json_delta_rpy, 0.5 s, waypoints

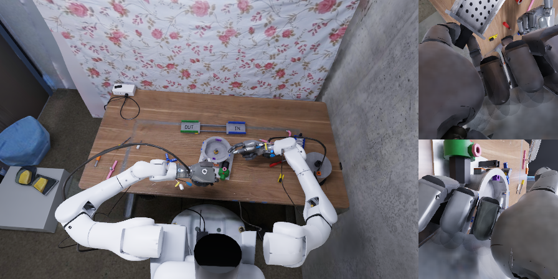R 487 -96 161, -57 81 -15, -54 -23 81, 62, tips -66 -128 230, -64 -204 232, -21 -142 134, -1 -145 130, 17 -145 120. L 311 10 192, 33 -18 -93, 34 -89 29, 12, tips -72 156 213, -73 178 214, -35 150 115, -15 151 116, 7 157 113. Camera -93 26 1264, 51 0 -86, 5 -100 2

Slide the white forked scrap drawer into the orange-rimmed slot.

{"right": {"position": {"x": 0.2, "y": -1.8, "z": -1.1}, "rotation": {"roll": -0.4, "pitch": 0.0, "yaw": -0.1}, "grip": 0.69, "thumb": {"thumb_x": 0.1, "thumb_y": -0.2, "thumb_z": 0.0}, "index": {"index_x": 0.1, "index_y": 0.4, "index_z": 0.0}}, "left": {"position": {"x": -18.2, "y": 22.3, "z": -126.8}, "rotation": {"roll": 20.2, "pitch": -9.6, "yaw": -28.3}, "grip": 0.00, "thumb": {"thumb_x": 0.0, "thumb_y": -0.1, "thumb_z": 0.0}}}
